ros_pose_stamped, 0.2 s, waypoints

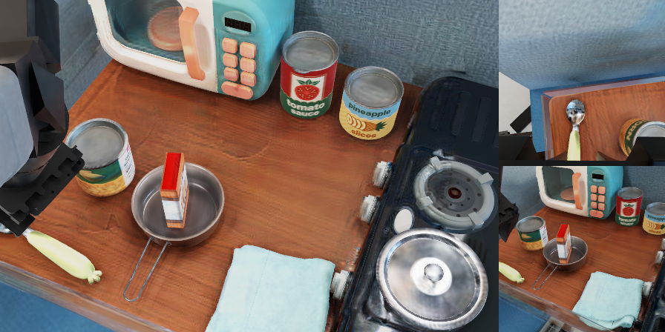R 222 163 69, 13 53 -84, 98 -17 4, 35. Camera 7 -145 579, 54 22 -81, 37 -93 0
pose: {position: {x: 0.2224, y: 0.1627, z: 0.0689}, orientation: {x: -0.731, y: -0.620, z: -0.229, w: 0.168}}
gripper: {position: 0.0350}

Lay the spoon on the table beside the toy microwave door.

pose: {position: {x: 0.2185, y: 0.1594, z: 0.0627}, orientation: {x: -0.735, y: -0.620, z: -0.216, w: 0.167}}
gripper: {position: 0.0346}
